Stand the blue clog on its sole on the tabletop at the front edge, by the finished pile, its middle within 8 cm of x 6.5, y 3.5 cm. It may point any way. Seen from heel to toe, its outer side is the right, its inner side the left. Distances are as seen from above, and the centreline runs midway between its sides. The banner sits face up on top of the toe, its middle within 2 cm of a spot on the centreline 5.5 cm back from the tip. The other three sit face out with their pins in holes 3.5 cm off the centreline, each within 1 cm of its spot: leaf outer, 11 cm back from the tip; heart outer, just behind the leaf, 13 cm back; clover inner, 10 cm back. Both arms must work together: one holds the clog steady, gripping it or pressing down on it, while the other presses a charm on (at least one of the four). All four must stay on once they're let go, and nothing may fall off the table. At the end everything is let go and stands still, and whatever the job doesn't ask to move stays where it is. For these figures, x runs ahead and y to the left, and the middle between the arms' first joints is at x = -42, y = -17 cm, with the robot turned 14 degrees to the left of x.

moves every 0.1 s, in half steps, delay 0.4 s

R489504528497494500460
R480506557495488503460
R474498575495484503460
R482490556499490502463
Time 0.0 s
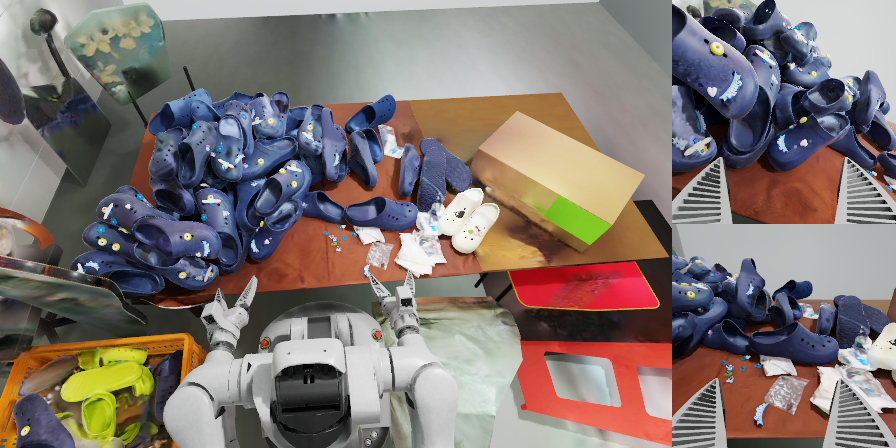C557 R543776378491535593600502509119e537735217 L418775370495536593592466518119e444732208

R482488556500490500471
R476498564497486503494
R475500577495484503500
R484494555499490502500
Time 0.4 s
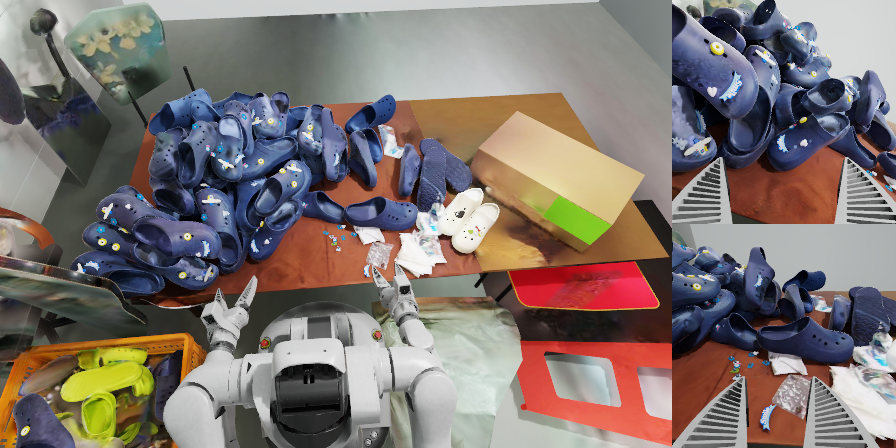C557 R540778388484540590599504516044e541753231 L418775370495536593592466518119e444732208

R485492556499490502500
R477502562495486503500
R478500577496484502500
R487494555499490502500
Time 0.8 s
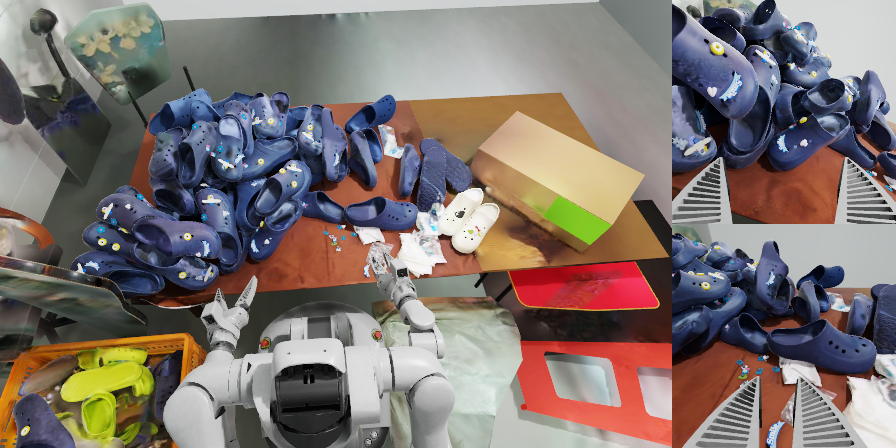C557 R536779399475542587597506524037e546766251 L418775370495536593592466518119e444732208

R488496553497490500500e537512586
R480502562493486502500e543508602
R484500576494486500500
R488494553497490500500
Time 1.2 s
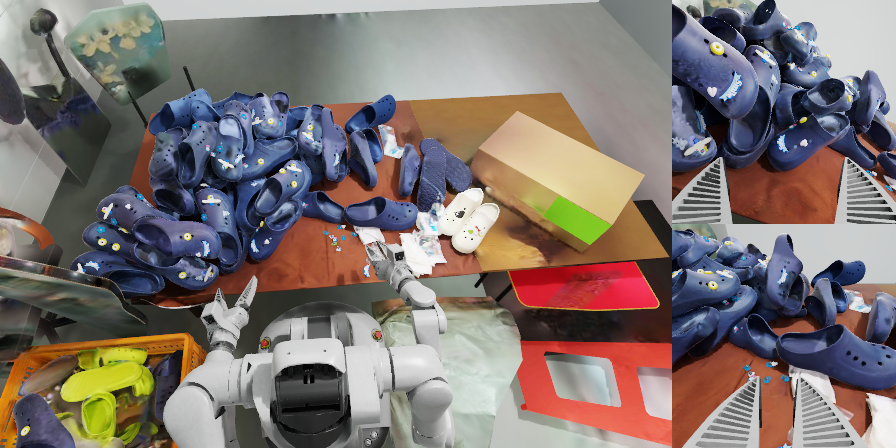C557 R531780410467545583594509533037e552773270 L418775370495536593592466518119e444732208

R482496551496490502500
R474504560495486503500
R472502574495484503500e540478594
R485494553499490502500e535480563
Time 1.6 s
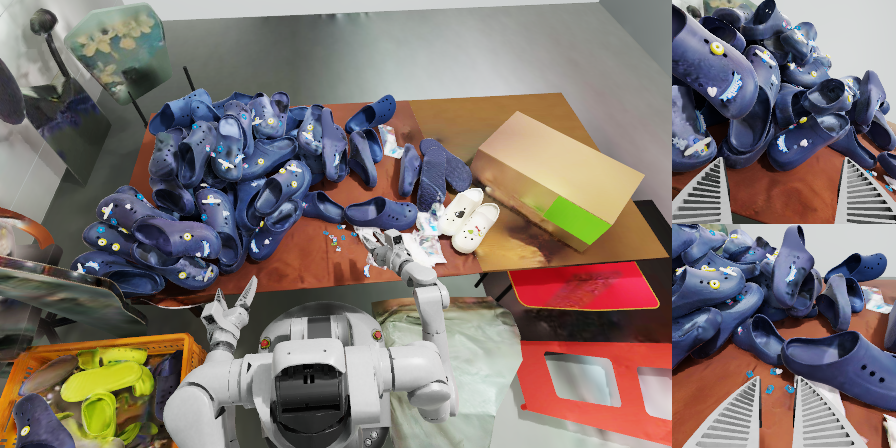C557 R528782420460548578591511539037e558774286 L418775370495536593592466518119e444732208

R494494556498492499500
R478502561496486502500
R476498575495484503500
R489492555497490500500
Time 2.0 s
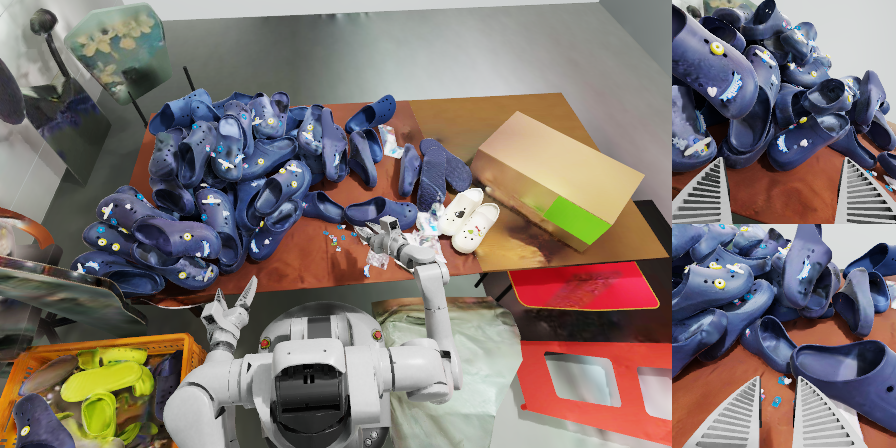C557 R523783431452550572587515547037e563771300 L418775370495536593592466518119e444732208

R489500552499490502500
R477518557495486503500
R483522565493486502500e520454571
R496504553499492502500e518462553
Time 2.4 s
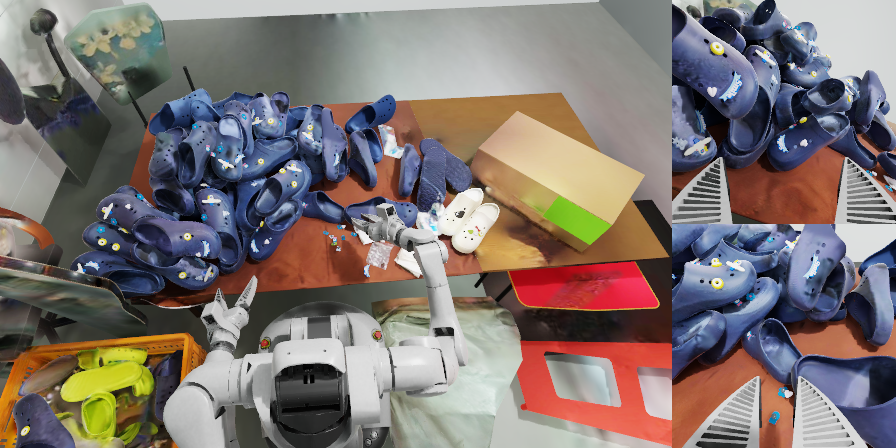C557 R520785443446553566582518554037e568765315 L418775370495536593592466518119e444732208

R503506540499494502500
R493520526499492502500
R496520526499492502500
R500516524
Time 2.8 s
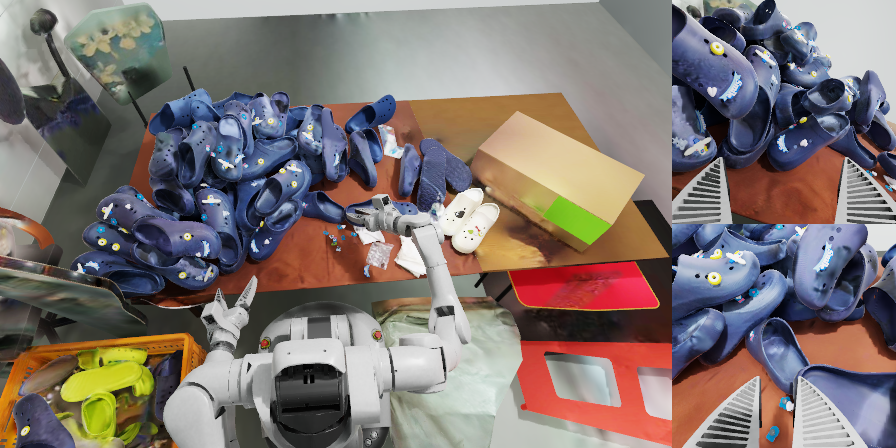C557 R515790451440555558577522560037e570760324 L418775370495536593592466518119e444732208

R501512520498496499500
R497510513
R498506514500498500500
R498506511
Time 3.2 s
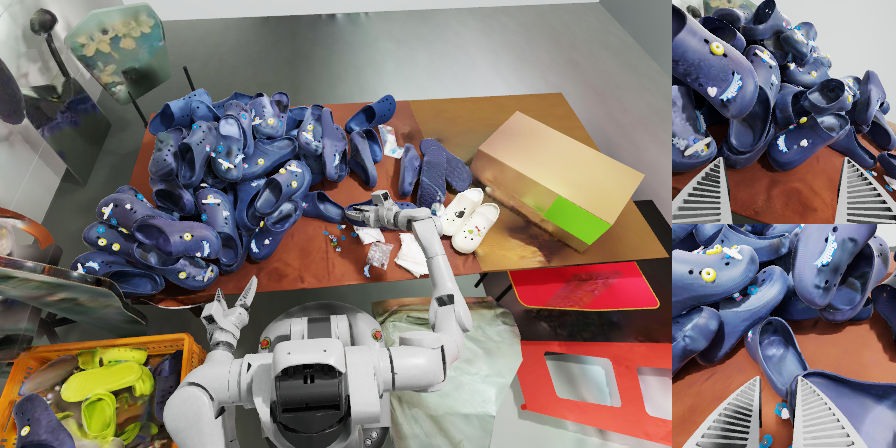C557 R514794456436555554574524563037e570756330 L418775370495536593592466518119e444732208

R496508510500496500500
R495508509
R498506511500498500500
R499502507
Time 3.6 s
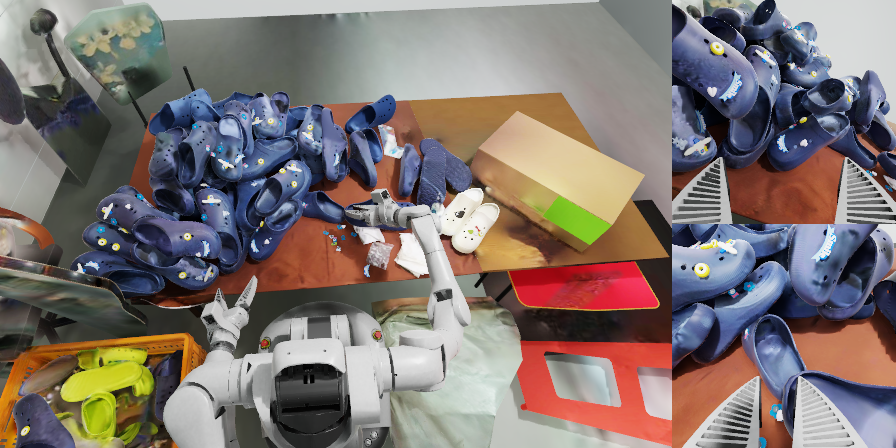C557 R514797458435555552572525564037e569755333 L418775370495536593592466518119e444732208

R499500504
hold
hold
hold
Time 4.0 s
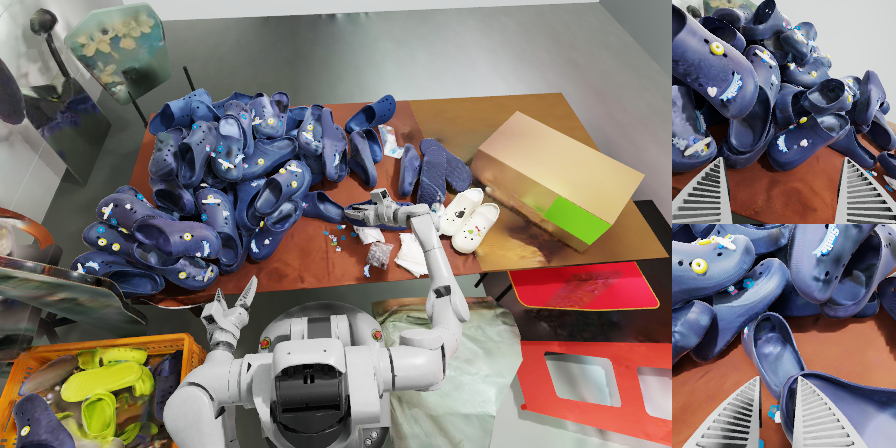C557 R513798459434555550571525566037e568754335 L418775370495536593592466518119e444732208

R498512499502498501500
R495522496503498505500
R497534495
R500540494
R501530496
R500524494
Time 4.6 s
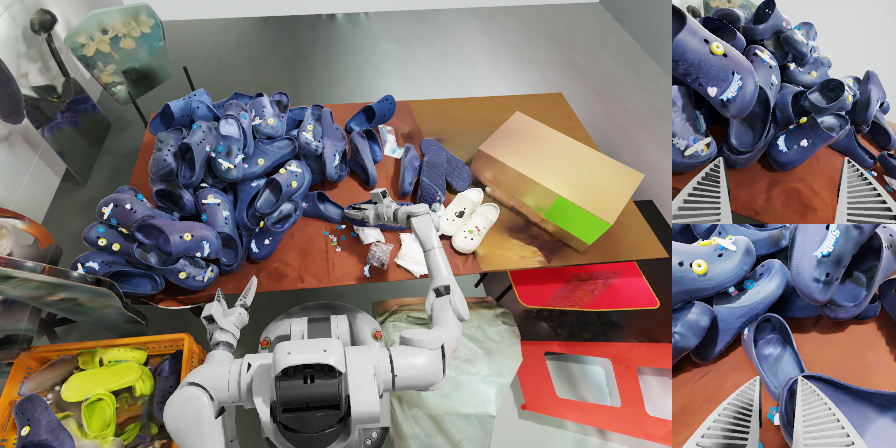C557 R512799459432553551570525567037e568754335 L418775370495536593592466518119e444732208

R498518496
R498516496
R498512496500500500463
R501508496500500500463
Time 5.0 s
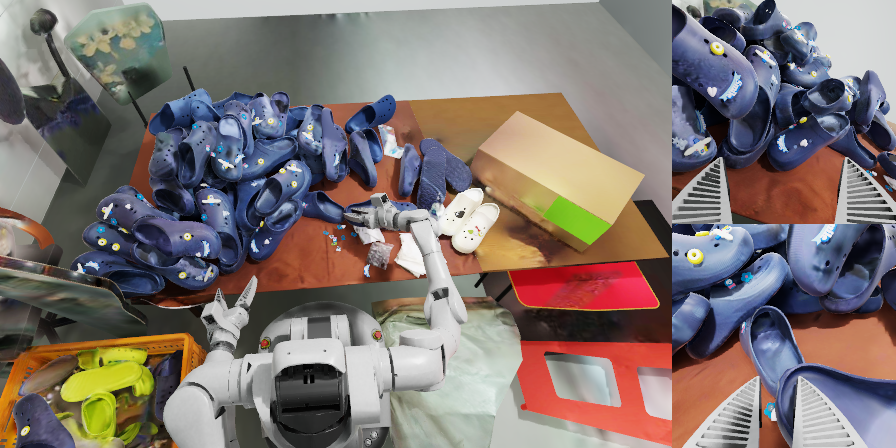C557 R512804459432553551570526567037e567755333 L418775370495536593592466518119e444732208

R501506496498500499482
R500504497498500499493
R500504497500500500493
R500504497500500500493
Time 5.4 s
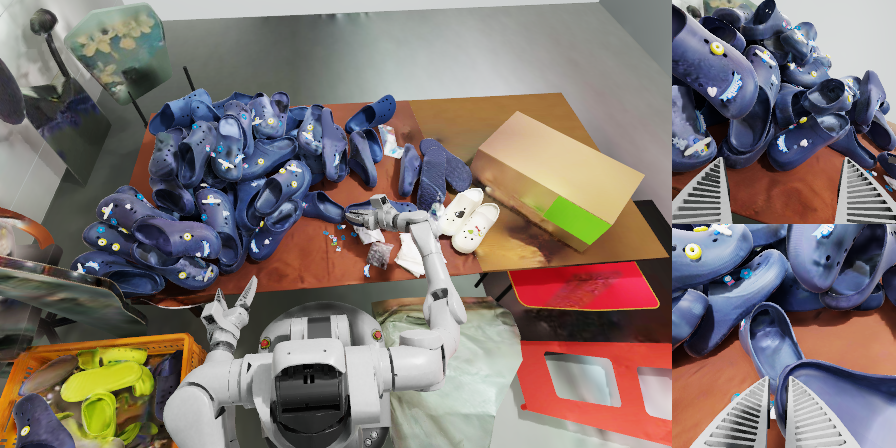C557 R512806459432553551570526567008e567756333 L418775370495536593592466518119e444732208

R501492496
R501480493
R501454490
R501434490
R501426487
R501426487
